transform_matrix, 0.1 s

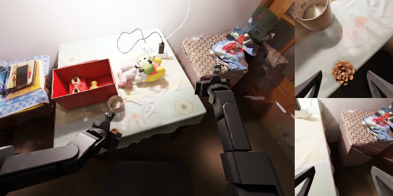R 609 -272 110, 84 -9 -53, -1 -99 16, 99. L 375 173 51, 46 -21 -86, -41 -91 0, 77. Base. Camera 217 24 621, 50 0 -86, 1 -100 1
right matrix: 0.539 -0.008 0.842 0.609 0.129 -0.987 -0.092 -0.272 0.833 0.159 -0.531 0.110; gripper: 0.099
left matrix: 0.785 -0.414 0.460 0.375 -0.359 -0.910 -0.207 0.173 0.505 -0.002 -0.863 0.051; gripper: 0.077
base: 0.000 0.000 0.000

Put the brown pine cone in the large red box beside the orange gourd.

right matrix: 0.539 -0.009 0.842 0.608 0.129 -0.987 -0.093 -0.272 0.832 0.159 -0.531 0.110
left matrix: 0.784 -0.415 0.462 0.377 -0.359 -0.910 -0.208 0.172 0.507 -0.003 -0.862 0.043; gripper: 0.078
